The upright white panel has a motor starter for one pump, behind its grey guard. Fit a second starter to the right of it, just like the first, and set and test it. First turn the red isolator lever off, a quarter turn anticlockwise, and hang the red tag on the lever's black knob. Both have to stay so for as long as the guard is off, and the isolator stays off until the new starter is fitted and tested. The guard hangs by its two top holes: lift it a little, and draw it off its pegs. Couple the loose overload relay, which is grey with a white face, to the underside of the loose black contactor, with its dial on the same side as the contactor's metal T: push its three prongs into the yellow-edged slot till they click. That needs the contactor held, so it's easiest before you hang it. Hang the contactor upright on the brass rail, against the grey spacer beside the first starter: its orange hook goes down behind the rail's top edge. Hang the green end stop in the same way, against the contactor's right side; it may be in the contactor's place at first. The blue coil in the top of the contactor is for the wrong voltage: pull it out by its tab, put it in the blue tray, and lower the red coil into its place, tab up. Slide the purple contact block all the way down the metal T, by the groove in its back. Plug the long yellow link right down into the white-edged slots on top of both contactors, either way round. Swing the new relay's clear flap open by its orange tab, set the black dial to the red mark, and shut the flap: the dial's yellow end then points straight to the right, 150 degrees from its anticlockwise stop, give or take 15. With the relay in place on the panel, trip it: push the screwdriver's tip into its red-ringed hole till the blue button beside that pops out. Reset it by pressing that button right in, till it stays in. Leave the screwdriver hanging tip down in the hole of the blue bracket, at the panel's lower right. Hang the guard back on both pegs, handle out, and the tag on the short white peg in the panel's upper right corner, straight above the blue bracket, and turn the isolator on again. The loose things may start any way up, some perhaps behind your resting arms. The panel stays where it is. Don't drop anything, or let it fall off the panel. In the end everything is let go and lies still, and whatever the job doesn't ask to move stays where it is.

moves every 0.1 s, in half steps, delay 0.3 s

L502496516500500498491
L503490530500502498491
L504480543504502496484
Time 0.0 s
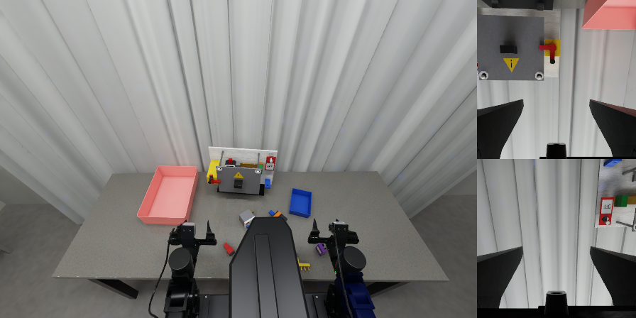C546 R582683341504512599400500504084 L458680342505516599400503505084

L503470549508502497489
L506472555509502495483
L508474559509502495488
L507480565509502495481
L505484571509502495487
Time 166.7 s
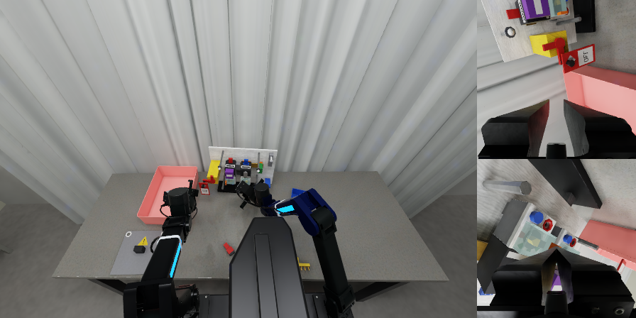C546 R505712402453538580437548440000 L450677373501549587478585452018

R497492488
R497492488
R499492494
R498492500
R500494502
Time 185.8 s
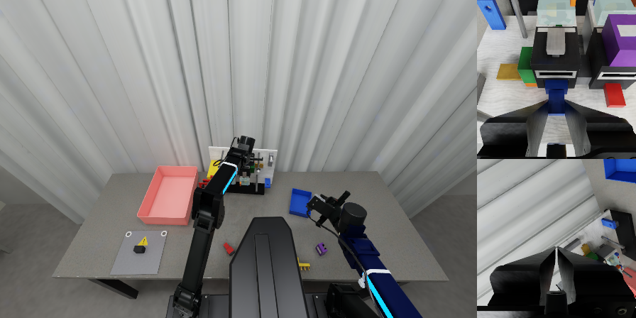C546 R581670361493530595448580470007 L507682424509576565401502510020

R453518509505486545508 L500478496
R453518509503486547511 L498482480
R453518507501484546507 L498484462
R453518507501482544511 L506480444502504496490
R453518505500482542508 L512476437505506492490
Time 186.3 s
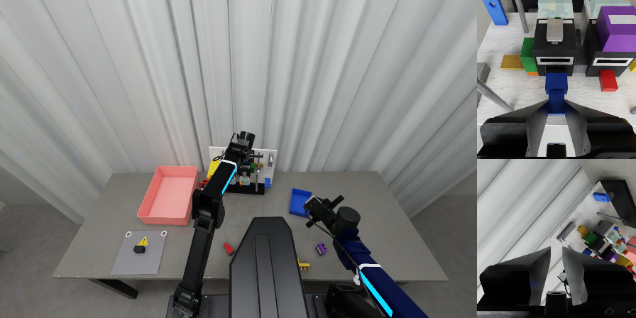C546 R572677363475524594427560466019 L505679420507578563401501510020

R468506503501488528505 L512480461505504492490
R474502503500490522506 L518484462503506490490
R474508503498488522505 L521490448499510490490
R470518501495486526500 L523490432497512490490
R478510500498490520500 L521486456501510490490
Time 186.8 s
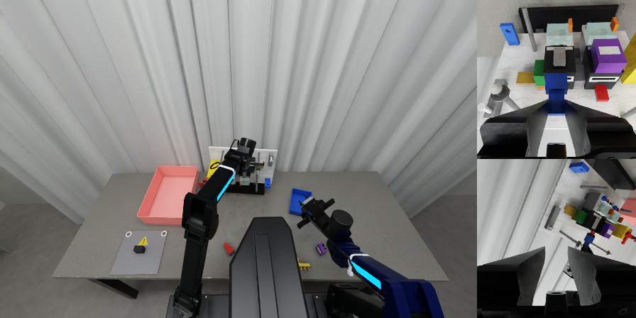C546 R564680364462517591419541459030 L507677407511578561401503514020

R478508500498490520500 L525488456501510488490
R474512501496488522500 L526492444499512488490
R470518499494486523500 L527490432497514488490
R478510498498490518500 L527488454501512488490
R476508498496488518500 L527492456499514488490
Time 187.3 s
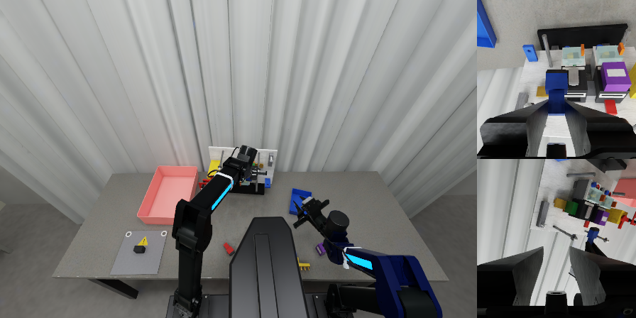C546 R558685365452512587416523450032 L511677391521581555403509523020

R474512499494486519500 L532496447497516486490
R470516499494484521500 L537494433496520483490
R478508500496490516500 L531490455497514486490
R476508500496488520500 L534494459496516483490
R470514501492484523500 L541500450494522481490
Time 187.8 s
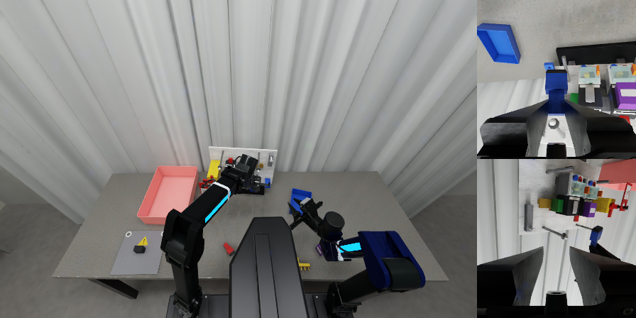C546 R553688365444509582418509443032 L516678377532582548407517533020

R470516499490482521500 L543500450492524481490
R480506498497490512500 L552500463492528477490
R492502497500496504500 L559506474491532475490
L562514498489536473490
R498504498 L559516516489534473490
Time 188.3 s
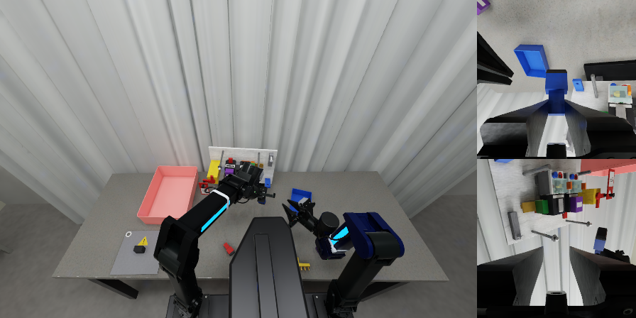C546 R547690366435503576424494436032 L526680365550580533417532546020

R498504498 L540504520494522479490
R498504498 L530496523498518484490
R498504498 L525494527499514486490
R498504498 L519502526499512488490
L516502520499510490490
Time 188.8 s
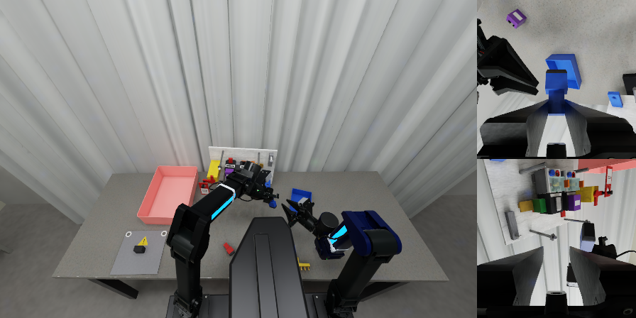C546 R547690366435503576424494436032 L535684367564575516432547556020

L516498518499510490490
L514496516499510492490
L513498513499508492490
L511498511501508492490
L511498513501508492490
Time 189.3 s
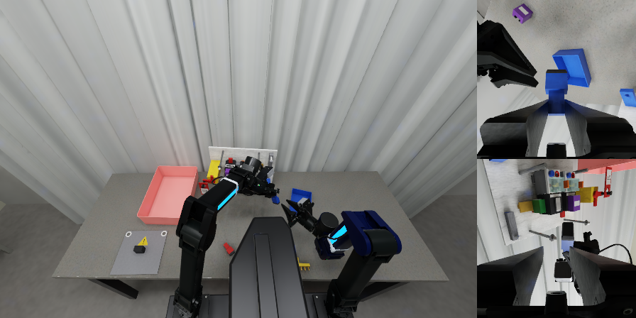C546 R547691366435503576424494435032 L539686373569572509438552559020

L509496511501506492490
L506496505501504494490
L504494500
L506492501
L506492501
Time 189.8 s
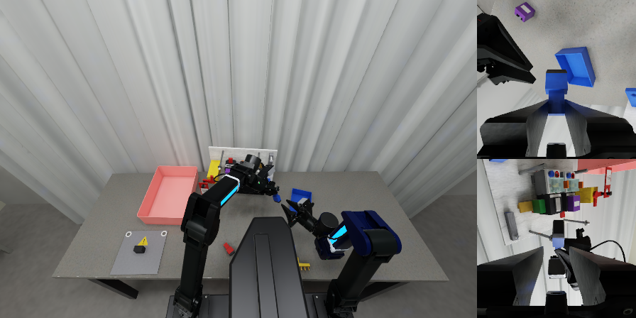C546 R547691366435503576424494435032 L540687374571570506441554559020

L504494500
L504496502
L502496502
hold
hold
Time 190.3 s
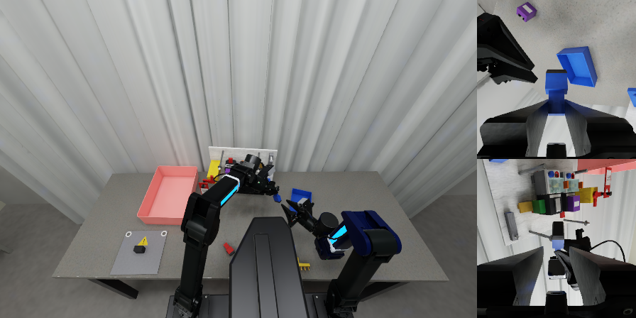C546 R547691366435503576424494435032 L540686374572569506442555560020

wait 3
R489498513
R480498522
R484496522
R490498521
R490500521
R490500519
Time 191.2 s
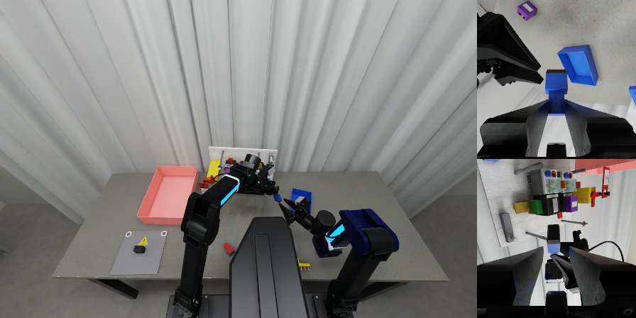C546 R544691368434504575425494434032 L540686374572569506443555561020

R492500515
R495498514
R494498516
R494498516
R495500514
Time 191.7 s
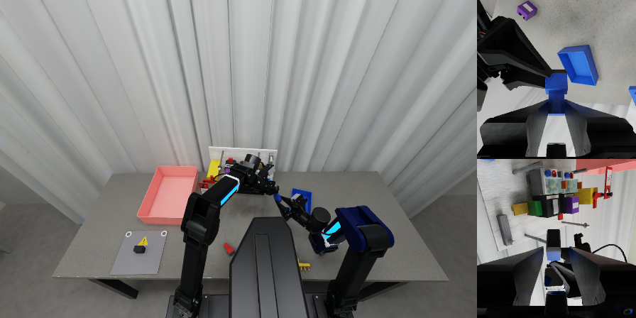C546 R541691371434504575425494434032 L540686374572569506443555561020

R499500510500502502467
R501498506500502502467
R502496504500502502480
R500496502500500502484
R500496502500500502484
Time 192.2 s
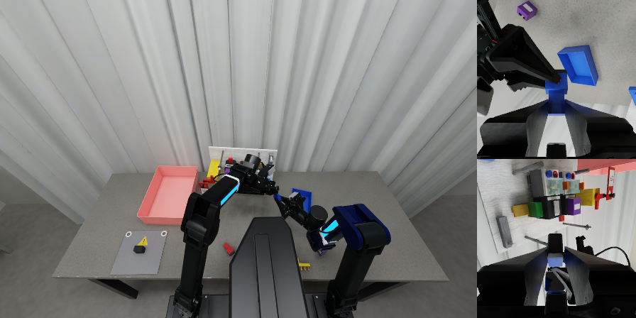C546 R540691373435504576424494435017 L540686374572569506442555560020

R500496502500500502484
R500496502
R500496502
R500496502
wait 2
L500500498500500500514
L500502498500500500512
L500502500500500500510
hold
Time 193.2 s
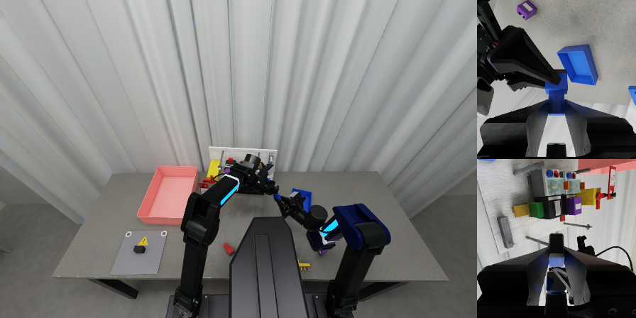C546 R540691373435504576424493435017 L540686375573569506443555560025

hold
hold
hold
hold
hold
hold
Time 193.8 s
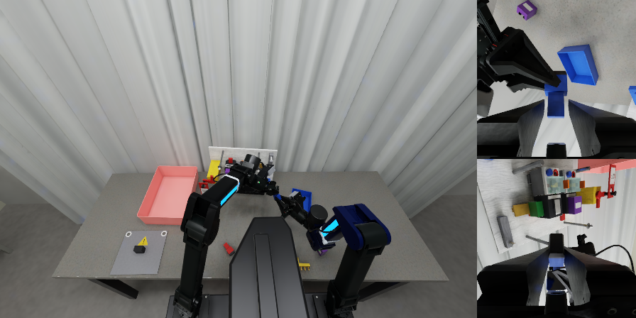C546 R540691373435504576424493435017 L540686375573568506443555561030

L486486499
L472474497
L455460483
L447454472
L464470474
L480488460
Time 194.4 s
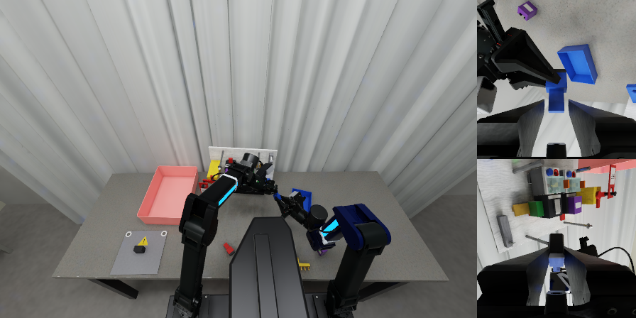C546 R540691373435504576424494435017 L536682374572569507442555561030

L488500438
L492498445
L496496463
L498502484
L496502496
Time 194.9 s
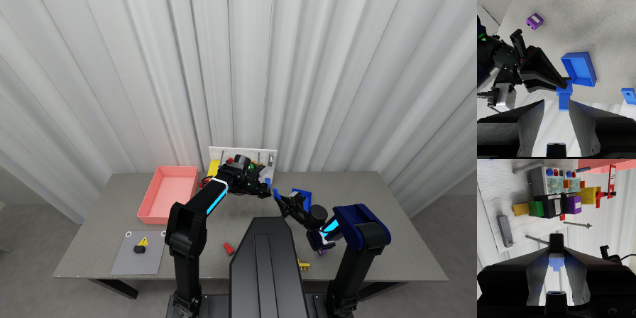C546 R540691373435504576424494435017 L530677363573568506443555561030

hold
hold
R508506505494504499490
R513510509488508499490
R524522517476518500490
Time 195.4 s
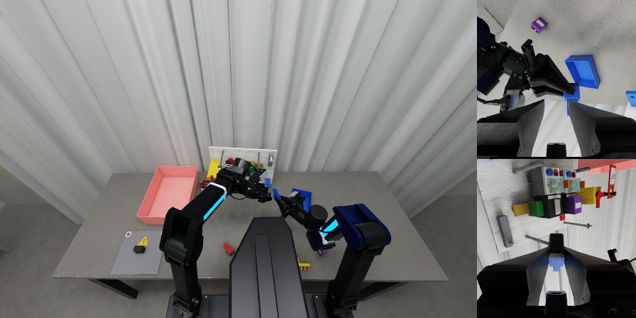C546 R540691373435504576424494435017 L530677361573568506443555561030

R534532526466524499490
R539540530462528498490
R541544528460528498490
R544550527460528498490
R546550527462528498490
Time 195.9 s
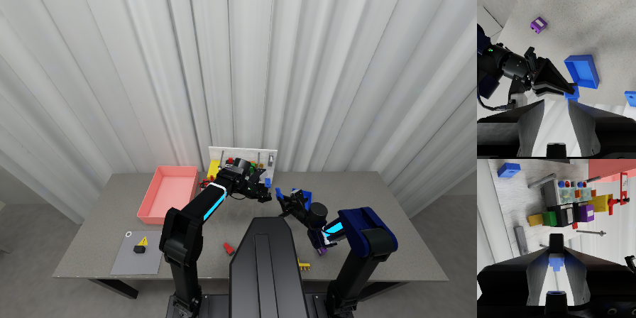C546 R547696377447521582415484450017 L530677361573568506443555561030

R548552527462528496490
R549552529462530494490
R549558527461530492490
R552562525461530492490
R554562526463530492490
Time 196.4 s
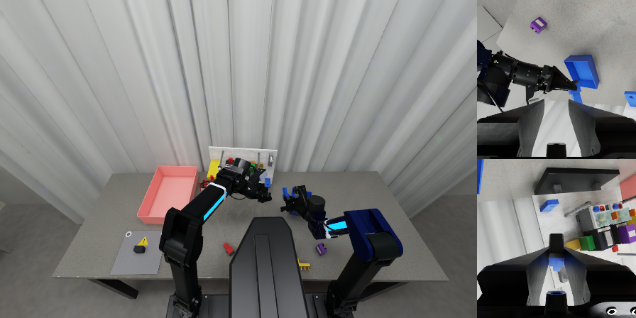C546 R556706383465543583407476472017 L530677361573568507443555561030

R554562526463530490490
R535540514477518494490
R537542512477518494490
R542548520473522491490
R536538518479518492490
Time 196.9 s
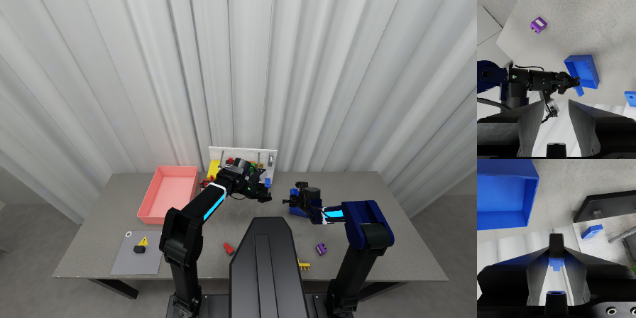C546 R567719388486567573402480499017 L530677361573568507443555561030

R537540514479518492490
R536540518477518492490
R540540518477520490490
R525526507485512492490
R520522504488510495490
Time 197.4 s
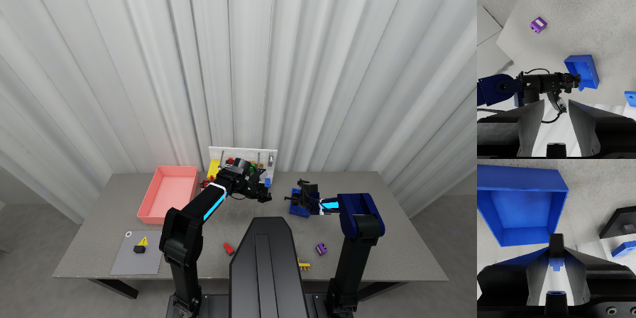C546 R574727393498578563402486514017 L530677361573568507443555561030

R519520508488510495490
R523522510489510493490
R519520506488508495490
R516516504490508495490
R516514504492508495490
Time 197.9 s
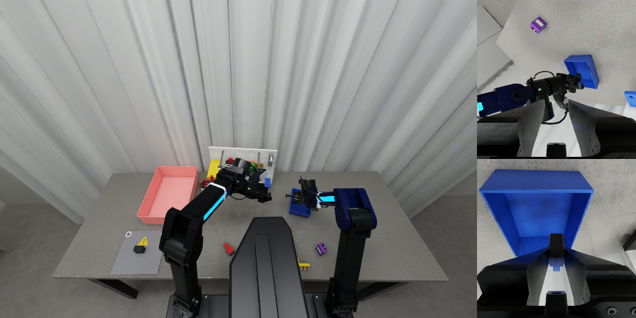C546 R580733395507584554403494522017 L530677361573568507443555561030

R514514503492508495490
R514514503492506495490
R514512503492506497490
R510508503496506498490
R506506501
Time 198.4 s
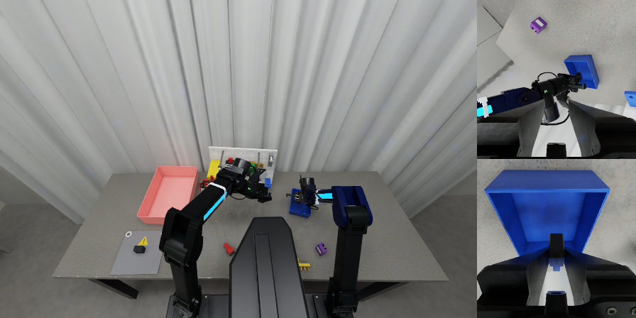C546 R582735396511586550403497526017 L530677361573568507443555561030

R504504500
R502502500
hold
hold
hold
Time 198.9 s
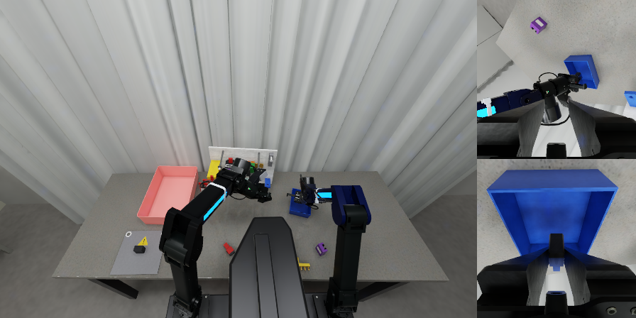C546 R583736396512587548404498527017 L530677361573568507443555561030

hold
hold
hold
hold
R500522498
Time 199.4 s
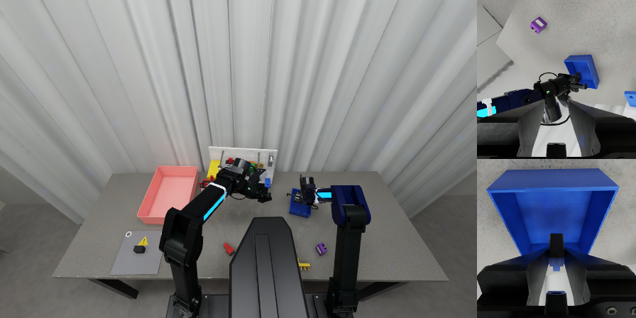C546 R583736396513587548404499528017 L530677361573568507443555561030

R500538498
R500538498500498502490
R500530500
R500522504
R498522502
R498518502
R498518502
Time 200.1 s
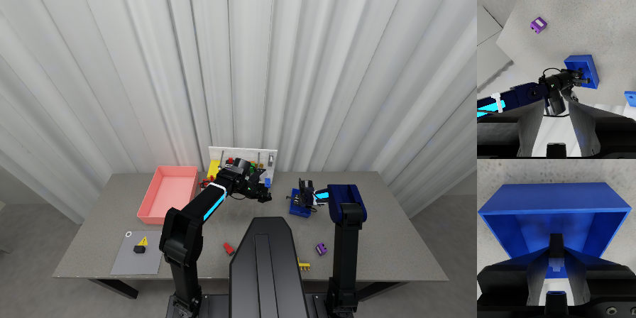C546 R583744396513587547404499528017 L530677361573568507443555561030

R500512500
R500512502
R500512502
R498514500
R498512498
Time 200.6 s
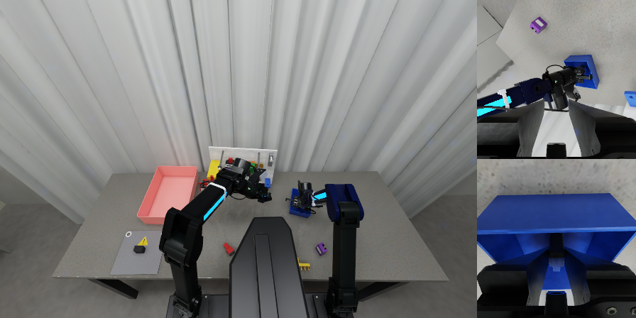C546 R583747396513587548404499528017 L530677361573568507443555561030

R499510494
R499510492
R499510492
R499510492
R499510492
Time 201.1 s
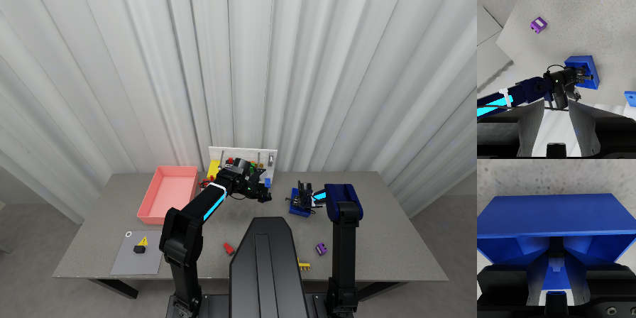C546 R583747397513586549404498528017 L530677361573568507443555561030

R499510492
R497510494
R497508494
R499508494
R499508494
R497508494
R497508494
R497508494
R497508494
R497508494
R497508494498500502516
R497508492498500502516
R499508494498500502513
R502494502
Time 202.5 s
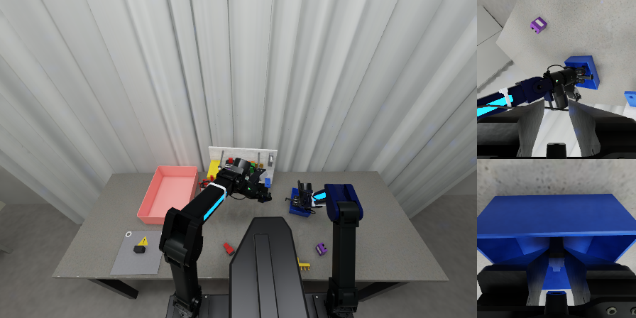C546 R583747397513586549404498528018 L530677361573568507443555561030

R504496500
R504496500
R502496500
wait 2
R502498502
R502498502
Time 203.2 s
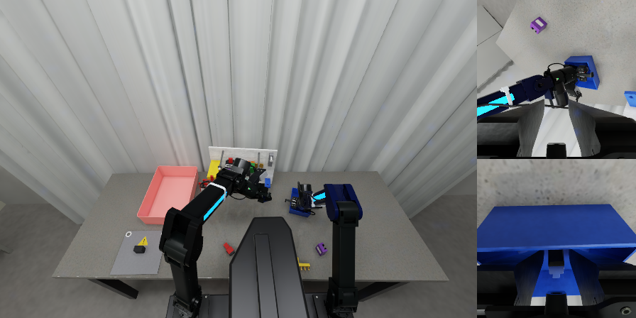C546 R582749396511587548404497527031 L530677361573568507443555561030

hold
hold
R500498502
hold
R500498504
hold
R500498504
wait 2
R499484494 L492512499504506504500
R495468485 L484524496507512509500
R491448473 L468542495513522515500
R488440463 L458556494514526518500
R491458469 L467546493511522515500
R493474455 L469544491511524513500
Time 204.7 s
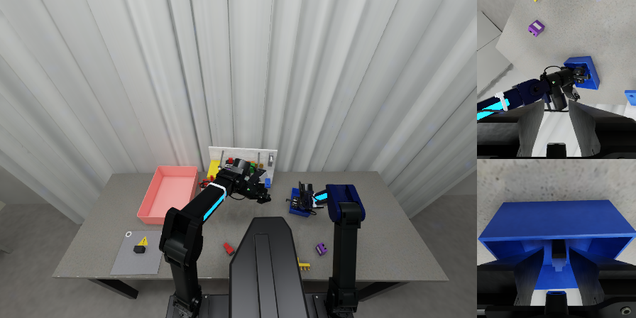C546 R583743394512586549404498528031 L528680361570571505445550567030

R491482433 L467546491513528513500
R488480438 L467546493511524511500
R490486445 L469544491509526511506
R493496435 L469542491509528509506
R491500429 L465546488509528511500
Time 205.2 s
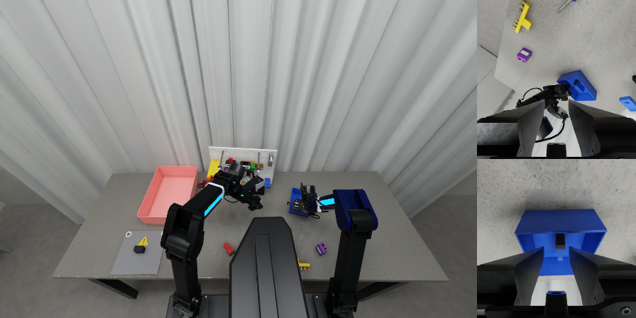C546 R580735382512587548404498528031 L520691359563578500454538580030

R489498431 L465546488509530509500
R489498431 L465548486507532509500
R493498435 L467544487505530507500
R494498439 L461550484505534507500
R492498439 L455556483507540507500
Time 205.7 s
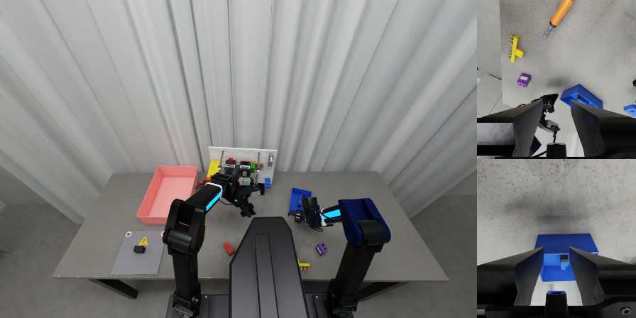C546 R579735363512587547404498527031 L512701357557582493472527592035

R493498451 L450562479506546505505
R495498465 L452562477506548503505
R497496486 L454560477504548498500
R498498496 L454558477504548496500
L454556475503548494500
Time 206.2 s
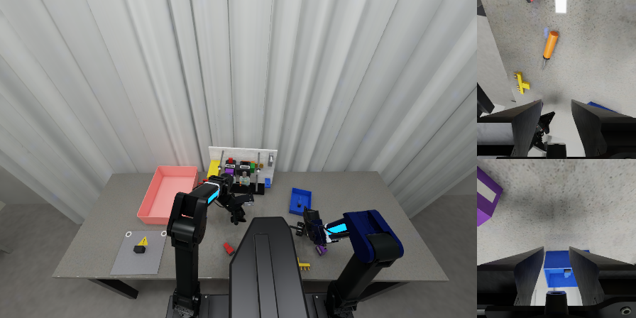C546 R577735351512587548404498528031 L502714355550585482501520598040

L454554475501548492500
L456552475499546490500
L456552473497546488500
L457548471498546484500
L459548470496544481500
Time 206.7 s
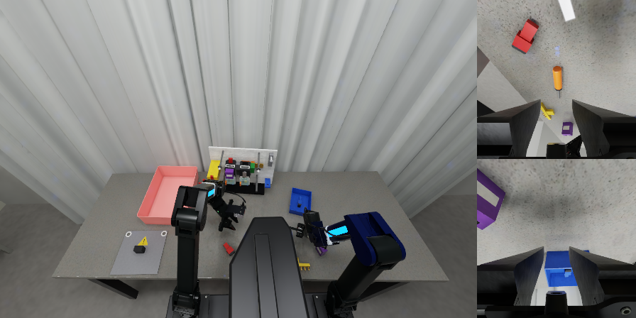C546 R577735351512587548404498528031 L492727352545583469536515592040

L472528475495528487500
L476522475495526487500
L478522478493526487500
L475526473491524487500
L483514474491516491500
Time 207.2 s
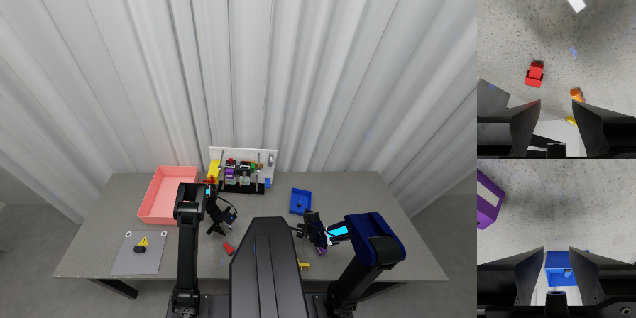C546 R577735351512587549404498528031 L484736350544580459560507579040

L488510477491514491500
L488510477491512491500
L487510474491512491500
L486508476491510493500
L488506479491510493500
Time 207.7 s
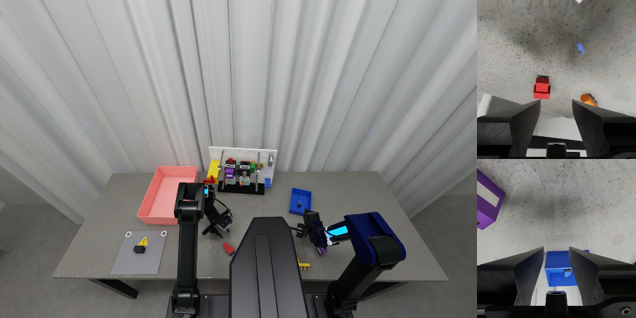C546 R577735351512587549404498528031 L481741349544577454570503572040

L488506477491510493500
L488506477489510493500
L492502477488506495500
L496498478490504497500
L498494480490502499500
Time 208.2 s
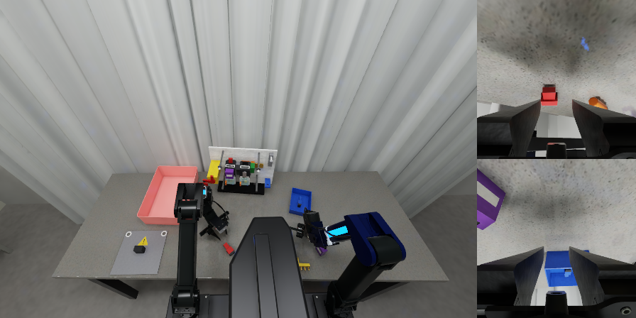C546 R577735351512587549404498528031 L478744348545575451575498566040

L500494482490500499500
L500494482490500499500
L500494480490500499500
L500496484492500499500
L499498492
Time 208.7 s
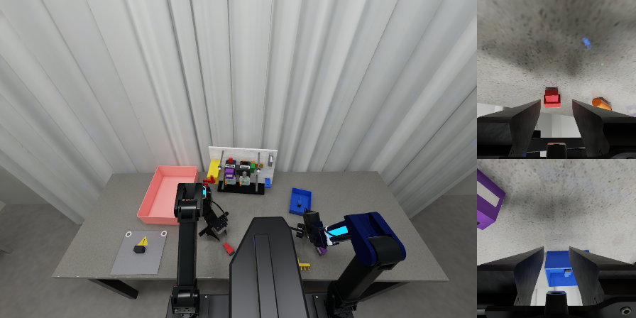C546 R577735351512587549404498528031 L478744347544574449576499565040

L500498496
hold
hold
hold
hold
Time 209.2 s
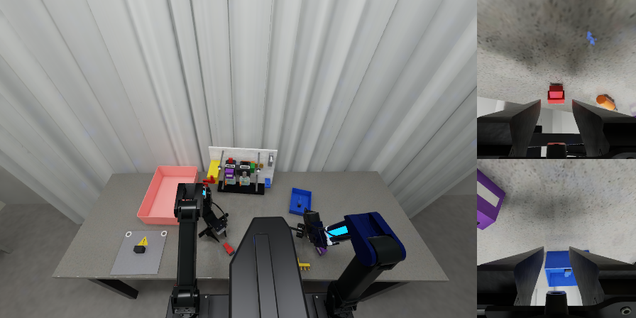C546 R577735351512587549404498528031 L478743346545572447576500565040

L509512491
L514520483498498500500
L513520487
L515520491
L513518493
L511518495
L510514497
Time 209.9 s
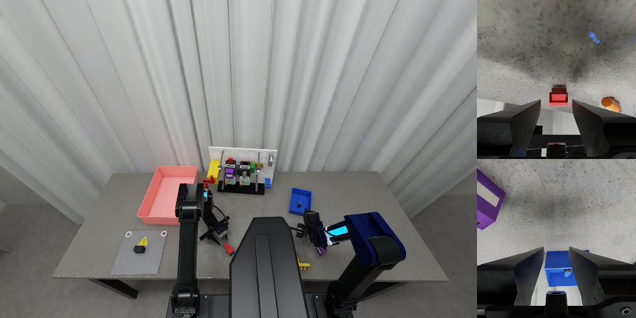C546 R577735351512587549404498528031 L480747342545571446576501565040

L510512497
L508512497
L509514495
L509512495
L506508501502500500460
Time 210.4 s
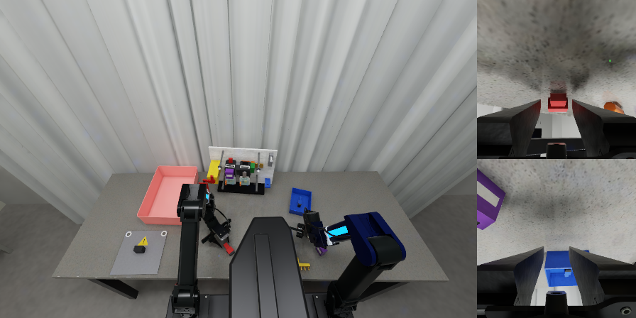C546 R577735351512587549404498528031 L482749340545572446576501565040

L504504502502500500460
L502504502500498500473
L502502502500498500481
L502502502500498502481
L502502502500498502481
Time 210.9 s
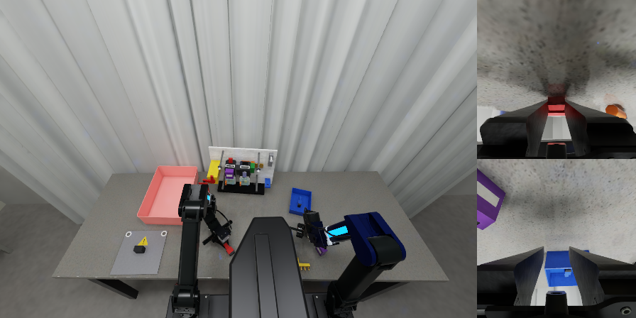C546 R577735351512587549404498528031 L483750339545572446576501565020

hold
hold
hold
hold
hold
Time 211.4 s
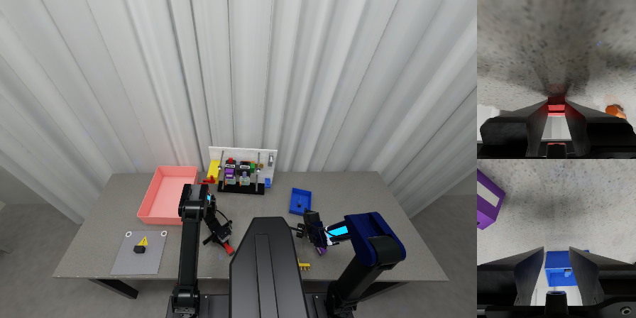C546 R577735351512587549404498528031 L483750340545571446576502565020

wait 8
L500480502502502500490
L500460504504502500490
L499442508512508501490
L501434508516514504490
L503438512521520508490
L504444519525524509490
L503448526529524509490
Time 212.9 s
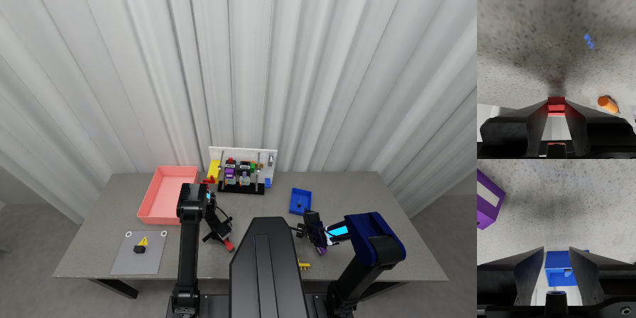C546 R577735351512587549404498528031 L483743343543577453578496563020

L503448530531524509490
L505448535533524511490
L506448537533524511490
L508446541533522511490
L509444545533522511490
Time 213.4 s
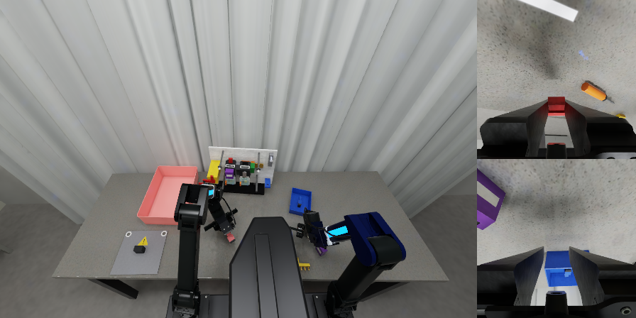C546 R577735351512587549404498528031 L485731353528592471589486544020

L509442549535522512490
L511442551535520512490
L513438554537520512490
L512436556537518512490
L514434558537518512490
